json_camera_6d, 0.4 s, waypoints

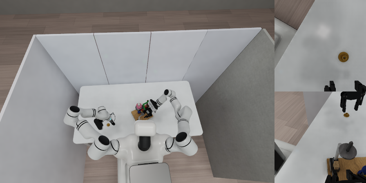R 68 217 1308, -56 63 54, -47 -78 42, 24. L -227 271 1306, 7 39 92, -58 -73 35, 48. Camera 1356, 1 -48 -88
{"right": {"position": [0.068, 0.217, 1.308], "rotation": [-0.682, 0.021, -0.731, -0.469, -0.779, 0.416], "gripper": 0.024}, "left": {"position": [-0.227, 0.271, 1.306], "rotation": [-0.810, 0.559, -0.177, -0.583, -0.732, 0.353], "gripper": 0.048}}

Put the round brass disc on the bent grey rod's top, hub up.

{"right": {"position": [0.068, 0.218, 1.308], "rotation": [-0.682, 0.020, -0.731, -0.469, -0.779, 0.416], "gripper": 0.024}, "left": {"position": [-0.254, 0.271, 1.313], "rotation": [-0.813, 0.508, -0.284, -0.582, -0.721, 0.376], "gripper": 0.048}}
